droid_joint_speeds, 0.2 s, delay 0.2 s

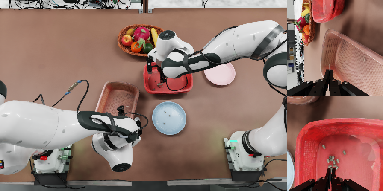R joints 17 30 32 -114 -12 132 -40, 371 -91 70, -16 -1 -99, 98 8 -16, 5. L joints -78 6 -15 -146 67 115 -61, 180 140 137, 82 8 -57, -57 -6 -82, 4. Camera -89 23 1049, 35 0 -94, -1 -100 0

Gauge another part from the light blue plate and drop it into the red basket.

[0.02, 0.01, -0.01, 0.03, -0.02, -0.04, 0.01, 0.76, 0.00, 0.00, 0.00, 0.00, 0.00, 0.00, 0.00, 1.00]
